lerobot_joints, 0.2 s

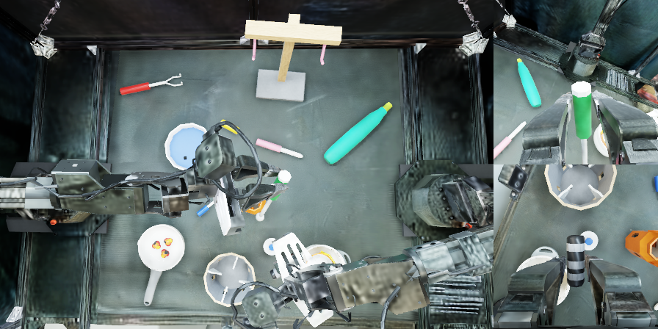R joints 18 2 4 3 66 -8, -142 -65 197, -13 26 -96, 90 44 0, 19. L joints 0 -8 18 37 12 -61, 30 -45 322, 13 -94 -33, -89 -25 37, 19. Camera -3 -5 843, 11 3 -99, 1 -100 -3
{"right_j1.pos": 17.7, "right_j2.pos": 1.9, "right_j3.pos": 4.1, "right_j4.pos": 2.5, "right_j5.pos": 66.2, "right_j6.pos": -7.7, "right_grip.pos": 29, "left_j1.pos": 0.5, "left_j2.pos": -8.0, "left_j3.pos": 17.8, "left_j4.pos": 36.7, "left_j5.pos": 11.7, "left_j6.pos": -61.4, "left_grip.pos": 30}

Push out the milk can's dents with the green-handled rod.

{"right_j1.pos": 18.1, "right_j2.pos": 6.9, "right_j3.pos": -1.2, "right_j4.pos": 2.5, "right_j5.pos": 65.2, "right_j6.pos": -7.6, "right_grip.pos": 0, "left_j1.pos": 2.1, "left_j2.pos": -10.5, "left_j3.pos": 21.6, "left_j4.pos": 41.9, "left_j5.pos": 3.8, "left_j6.pos": -60.5, "left_grip.pos": 0}
